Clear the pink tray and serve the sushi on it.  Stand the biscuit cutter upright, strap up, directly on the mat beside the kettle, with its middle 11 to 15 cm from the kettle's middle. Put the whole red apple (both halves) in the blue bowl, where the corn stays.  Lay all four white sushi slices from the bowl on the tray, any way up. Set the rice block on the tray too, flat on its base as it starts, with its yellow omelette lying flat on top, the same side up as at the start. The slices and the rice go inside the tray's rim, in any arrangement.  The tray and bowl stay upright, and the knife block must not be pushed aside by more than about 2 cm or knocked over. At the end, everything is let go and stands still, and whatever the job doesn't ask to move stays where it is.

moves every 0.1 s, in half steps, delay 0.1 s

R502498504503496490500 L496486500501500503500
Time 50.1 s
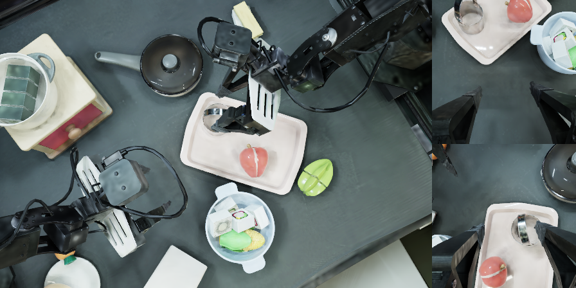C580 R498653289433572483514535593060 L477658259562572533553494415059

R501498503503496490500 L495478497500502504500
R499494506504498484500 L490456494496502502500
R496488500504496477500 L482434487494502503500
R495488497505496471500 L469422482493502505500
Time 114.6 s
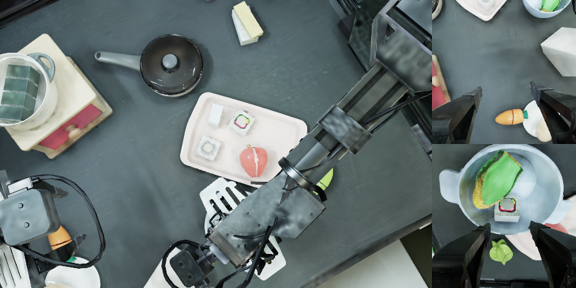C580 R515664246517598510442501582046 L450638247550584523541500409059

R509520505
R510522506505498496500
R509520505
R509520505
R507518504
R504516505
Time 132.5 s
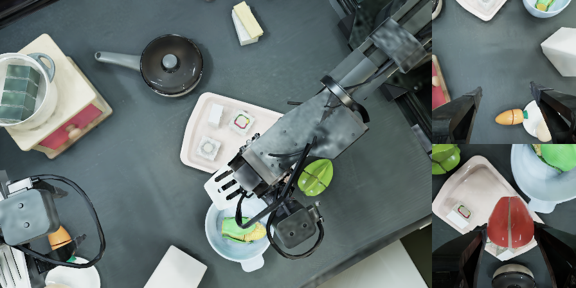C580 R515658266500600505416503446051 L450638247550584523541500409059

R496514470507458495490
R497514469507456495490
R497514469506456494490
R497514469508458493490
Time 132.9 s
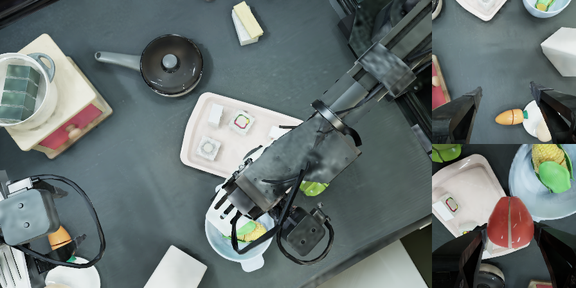C580 R513658262501600507433505426051 L450638247550584523541500409059

R498514467507458495490
R497514464507458495490
R496516466507456495490
R496518470507456495490
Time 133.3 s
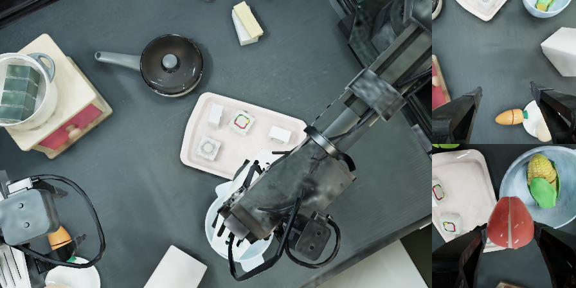C580 R511658256500600509454508412051 L450638247550584523541500409059

R499524474507460495490
R500530479507466495490
R504536489506480497490
R506536497505490496490
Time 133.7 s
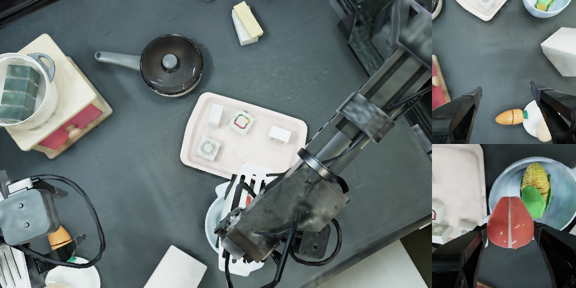C580 R510660252500599511475511404051 L450638247550584523541500409059

R509534500505496496490
R510534503505498496490
R510534506505498496490
R512534507506498497490
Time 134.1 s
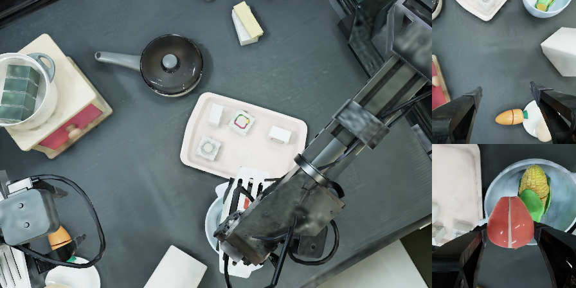C580 R509663252500599511477511403051 L450638247550584523541500409059

R512528507506498497490
R512524507506498497490
R510518503504498498490
R505516498503498499490
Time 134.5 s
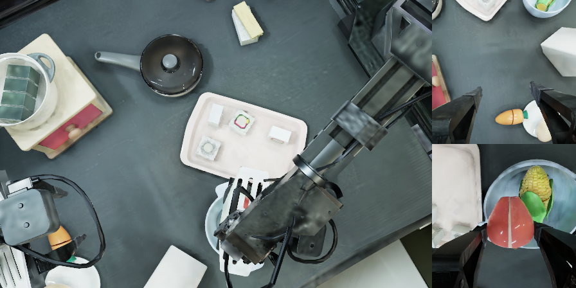C580 R509664252500599512477511403051 L450638247550584523541500409059

R505514498
R509516500
R508516502
R511516501
R511516501
R510516503
R509514505
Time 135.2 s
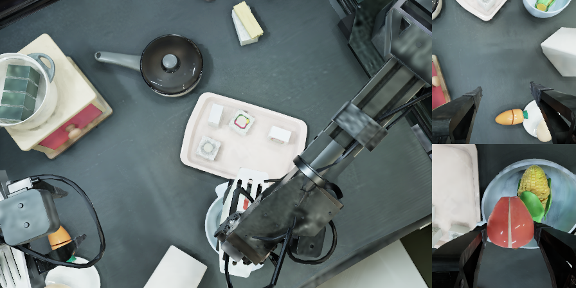C580 R509665251499599511478511403051 L450638247550584523541500409059

R505508503
R504506500
R504504500
hold
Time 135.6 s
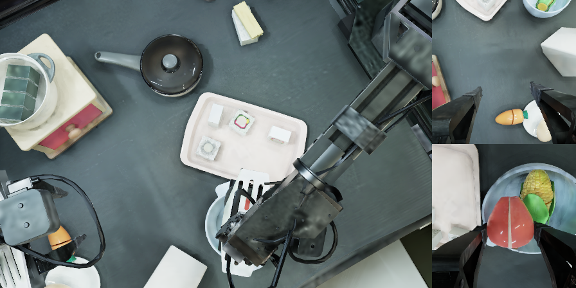C580 R510666252500599513479512403051 L450638247550584523541500409059

hold
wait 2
R500500500498502499514
R500500500498502499509
R499500502500500500508
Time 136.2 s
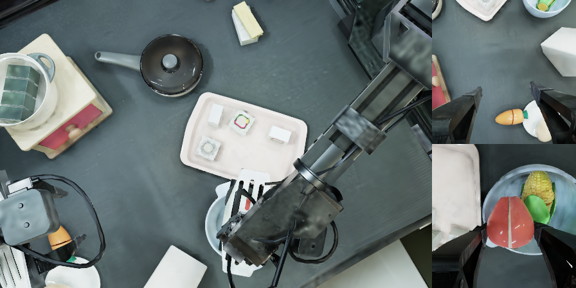C580 R510667252500599513479512403054 L450638247550584523541500409059

hold
hold
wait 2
R497462494497500501500
R492426486495500504500
